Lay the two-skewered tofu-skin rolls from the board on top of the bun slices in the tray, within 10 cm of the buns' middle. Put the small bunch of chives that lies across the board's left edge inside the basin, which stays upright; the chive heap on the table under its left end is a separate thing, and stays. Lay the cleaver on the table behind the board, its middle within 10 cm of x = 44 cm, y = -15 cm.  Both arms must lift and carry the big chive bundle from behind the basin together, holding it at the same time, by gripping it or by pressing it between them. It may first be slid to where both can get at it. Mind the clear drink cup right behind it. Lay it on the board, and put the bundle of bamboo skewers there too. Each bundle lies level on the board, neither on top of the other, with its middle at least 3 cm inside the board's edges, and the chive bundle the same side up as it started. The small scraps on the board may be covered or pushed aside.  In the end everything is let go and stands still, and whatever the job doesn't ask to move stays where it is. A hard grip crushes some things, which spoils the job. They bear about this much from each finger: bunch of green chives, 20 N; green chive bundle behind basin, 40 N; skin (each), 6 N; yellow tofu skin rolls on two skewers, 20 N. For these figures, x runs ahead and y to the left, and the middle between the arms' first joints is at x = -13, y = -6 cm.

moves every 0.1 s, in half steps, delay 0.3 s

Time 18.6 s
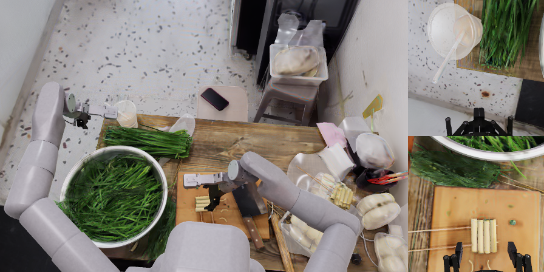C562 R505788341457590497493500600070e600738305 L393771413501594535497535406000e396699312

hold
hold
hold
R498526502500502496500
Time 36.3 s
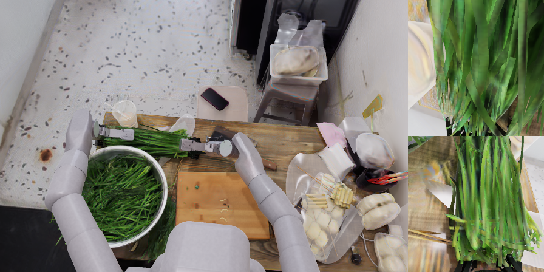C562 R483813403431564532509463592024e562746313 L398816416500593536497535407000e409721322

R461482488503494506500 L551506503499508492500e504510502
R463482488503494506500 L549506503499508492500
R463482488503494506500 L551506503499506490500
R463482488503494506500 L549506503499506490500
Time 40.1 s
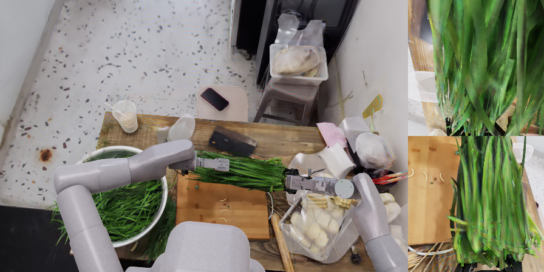C562 R572789358433564536512461591024e629729259 L488793375501593536493536407000e416714327

R477544494503496510500 L546550477497510492500
R476530497503496510500 L544536479497508492500
R478514498503498506500 L535520484497506494500
R482504500e492516497 L525508487498506496500e511496505
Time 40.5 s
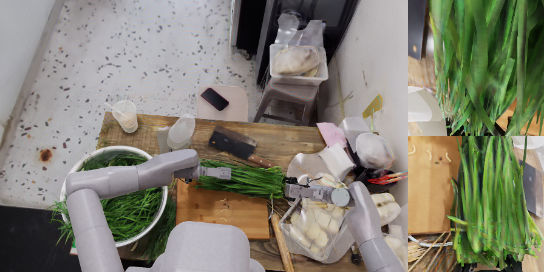C562 R573803357432565535512462592024e627734259 L490806374501593536493536407000e419723327

R490498499500498504500e494512497 L515500494500506496500e505488506
R498498498500500502500 L506496497500504498500
R508494497 L498492498
R514490497 L490490501
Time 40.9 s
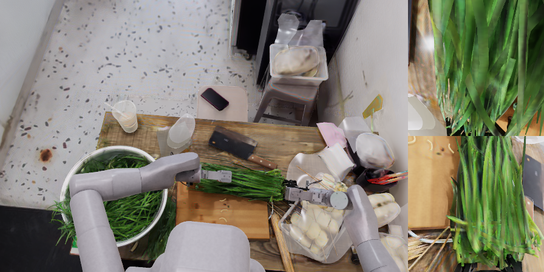C562 R574807356432564535512463592024e626737259 L490811373501594535493535407000e420725327

R510492499 L490492503
R506498499 L492498501
hold
hold
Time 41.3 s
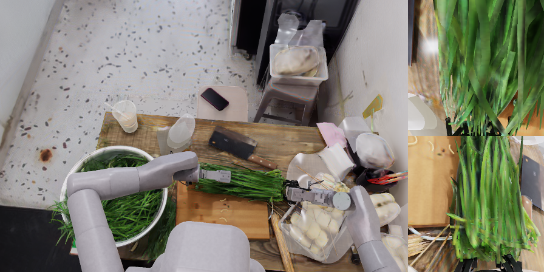C562 R576806356432564536512462592024e626736258 L489810374503594535493535407000e418723326

hold
R510474497 L498474502
R518446496 L499446506
R524418481500498498520 L502408516
R526406461500496496520 L500386518
R519440450504470481513 L480378520
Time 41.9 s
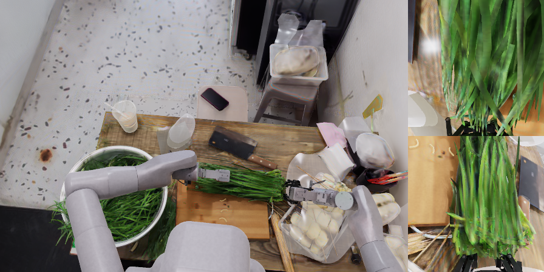C562 R577803355431563535513463592024e627734257 L489807373503594534492534406000e418720326

R508476447507444471500 L460384518502500498500
R495490450509436471500e494516523 L425410512497498492500
R493494450511436471500 L398434507495498487500
R486500441509434473500 L382454503493498487500
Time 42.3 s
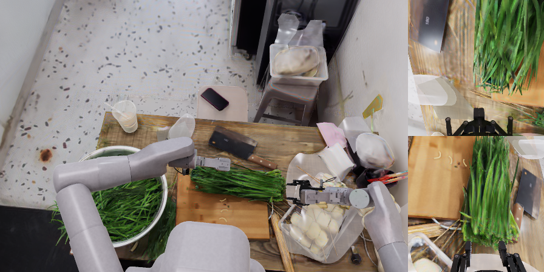C562 R581789346432569525495461592043e632722254 L487785375503594534492534406000e413707325

R483506437509434473500 L379458501495498487500e414478415
R483508435509434473500 L392464501495498488500
R483508431509432471500e506470517 L403466500495496490500
R485508431509432471500e510454521 L428474504497496494500
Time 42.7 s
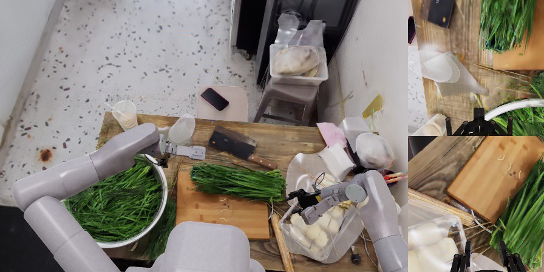C562 R580789334443582498445463575043e631723258 L467773376512595529494529405000e398698313

R489504437511432471500 L446482504497498494500
R490502441511434473500 L472492503
R490502441509436473500 L486496503
R491500453510446477500
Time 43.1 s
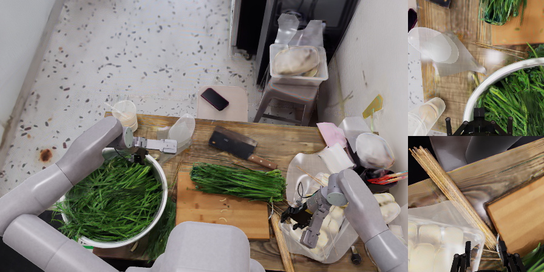C562 R578793318467592480410476537043e632718262 L451767375518595525496526404000e388697301

R492498465510454481500
R493498473508464485500
R492498481507472489500
R495498494503486494500 Le502488500
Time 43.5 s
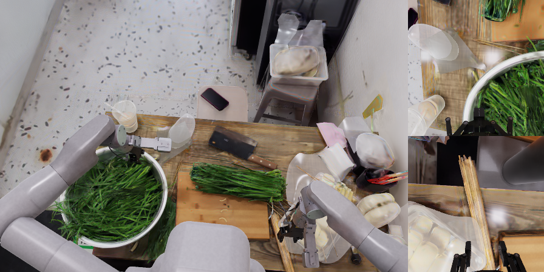C562 R576795305497597477401495492043e632711267 L448766376519595525497526403000e386697299

Le502488500
R500498504
hold
hold
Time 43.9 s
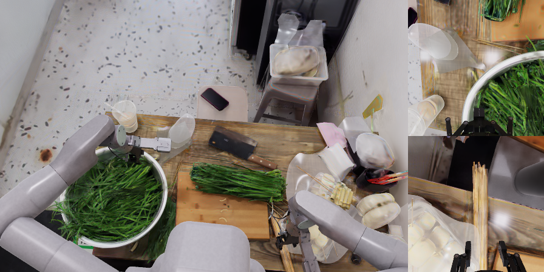C562 R575795302504598479402500480043e632709270 L448766375519595524497525403000e386696299

hold
hold
hold
hold
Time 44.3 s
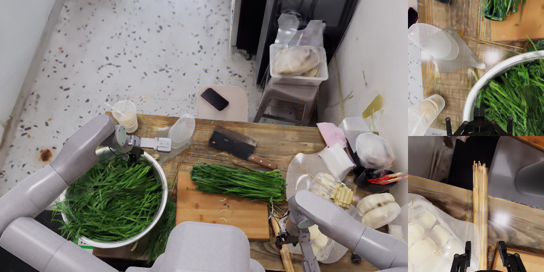C562 R575795302504598479402500479043e632709270 L448766375519595525497526403000e387696299

hold
R500524500
R502548500
R501560490
R501564490
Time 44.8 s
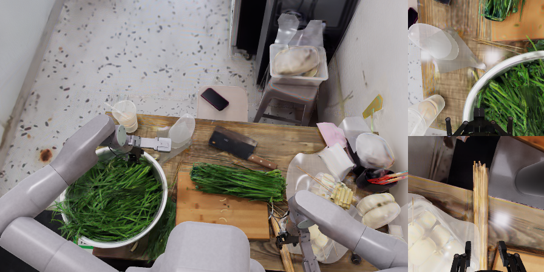C562 R575796303505598480402500479043e632709271 L448766375519595525497526403000e387696299

R499556490
R497548490e494508519
R497538492e494502519
R500530500
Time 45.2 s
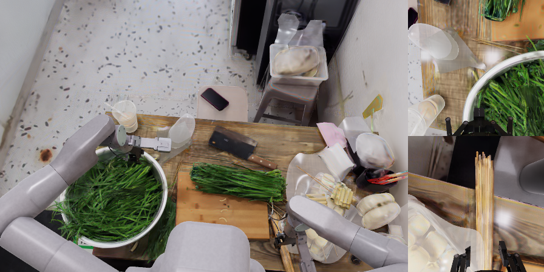C562 R576808303505598480402501479043e631712273 L448766375519595525497526403000e387696299

R498516500500500500460
R498508496498500500460
R498502496500498500470
R498502496500498500475
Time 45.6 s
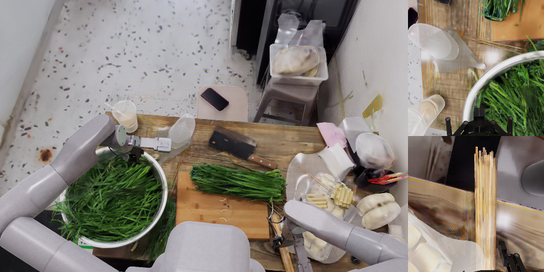C562 R576814303505598480402500480037e630714275 L448766375519595525497526403000e387696299

R498502496500500500475
R498502498498500500475
hold
hold
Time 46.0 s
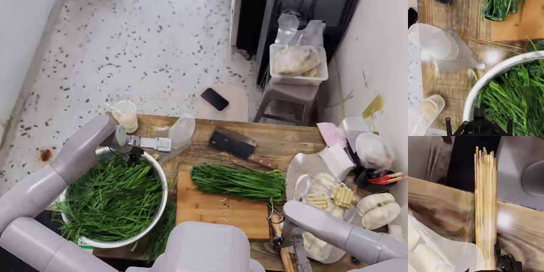C562 R576814302505598480402501479026e630714276 L448766375519595525497526403000e387696299

hold
hold
R496486480
R492468465
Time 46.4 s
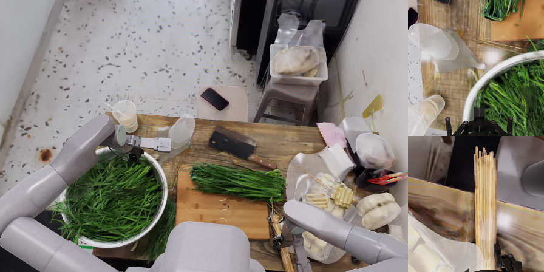C562 R576814302505598479402501480026e630713275 L448766375519595525497526403000e387696299

R486438467
R482416482
R448424518504492502490
R416438545504484502490
R393466558504476502490
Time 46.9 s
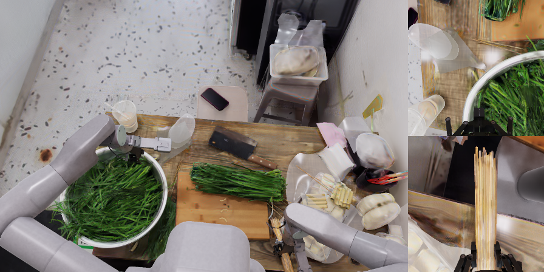C562 R575806296505597477402500480026e631711274 L448766375519595525497526403000e387696299

R391486568504474502490
R386496564502474500490
R384498567502474500490e391488626
R384496563500474500490
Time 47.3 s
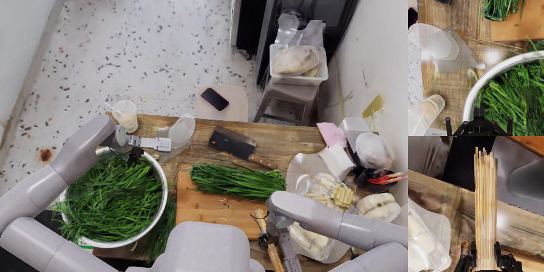C562 R558796304506598479405500470026e624710290 L448766375519595525497526403000e387696299

R386496562502474500490
R384496563502476500490
R382496559500476500490e372486560
R388498558500476502490e374482548
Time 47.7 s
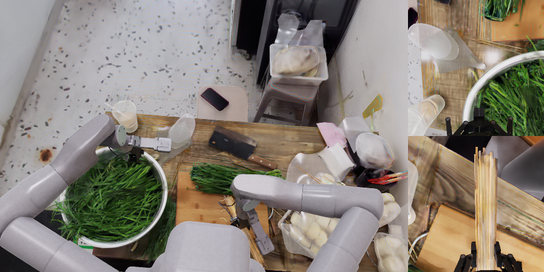C562 R533796319510598481412500453026e599708315 L448766375519595525497526403000e387696299

R397500555502478500490
R418520541502482500490
R433536529500486500490
R457552511496492500490e440516504
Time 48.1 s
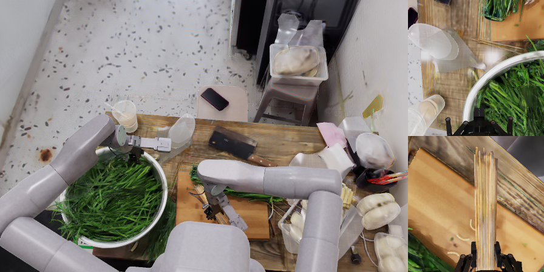C562 R511795331513598483420500439026e577708325 L448766375519595525497526403000e387696299

R474558503e456514501
R492548503
R496538496
R497522492498500500518
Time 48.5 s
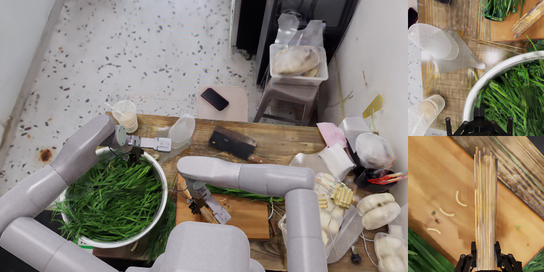C562 R502803335514598484424500435026e564711327 L448766375519595525497526403000e387696299

R497508492498500500518e494490501
R498500496500500502516e494486503
hold
hold
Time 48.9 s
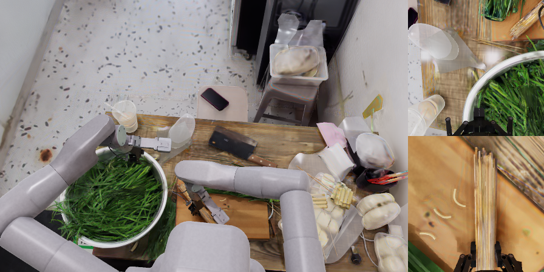C562 R502810335514598484424500434034e561714326 L448766375519595525497526403000e387696299

hold
hold
hold
hold
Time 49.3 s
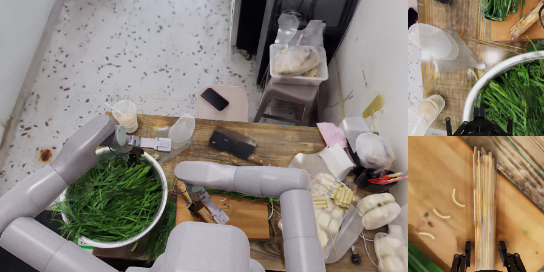C562 R501809335514598484425500434043e561711327 L448766375519595525497526403000e387696299

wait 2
R498470502
R496440504
R496414515
R494400517e490404499
R496418517e485410496
R500438518506498497500
R501470508
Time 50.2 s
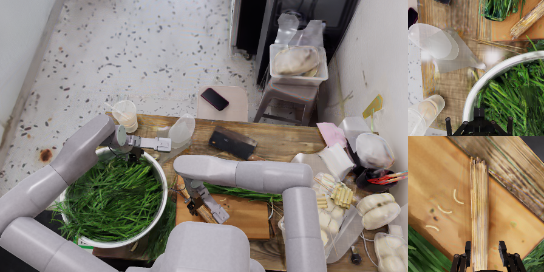C562 R500797335513597482424498435043e561704327 L448766375519595525497526403000e387696299

R501490508
hold
hold
hold
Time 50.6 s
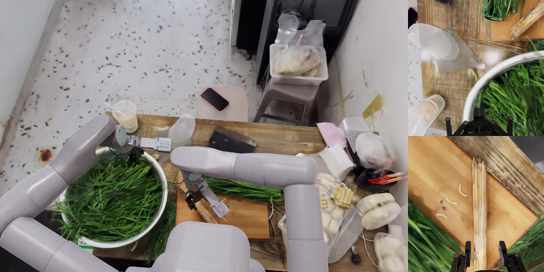C562 R500787337513598484424499435043e560692326 L448766375519595525497526403000e387696299

hold
hold
hold
hold
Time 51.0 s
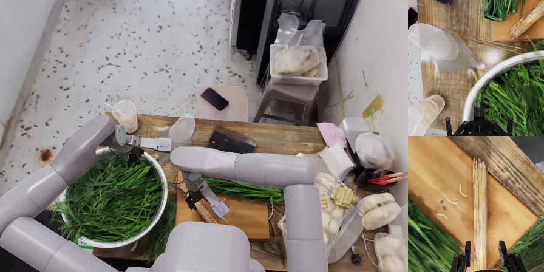C562 R500787337514598484425500434043e559692326 L448766375519595525497526403000e387696299

hold
hold
hold
hold
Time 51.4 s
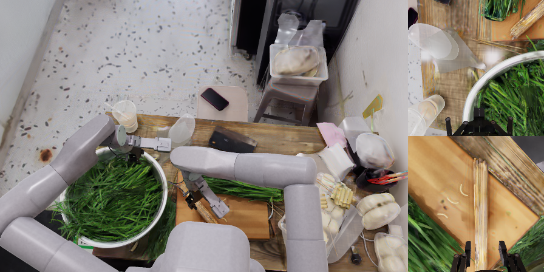C562 R500787337514598484425500434043e559692326 L448766375519595525497526403000e387696299

hold
hold
hold
hold
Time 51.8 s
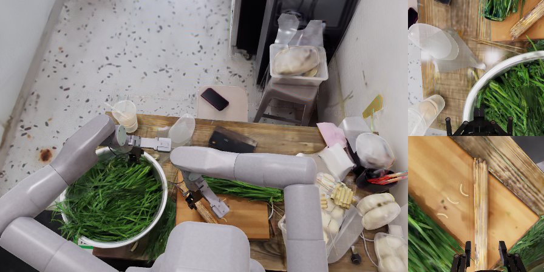C562 R500787337514598484425500434043e559692326 L448766375519595525497526403000e387696299

done
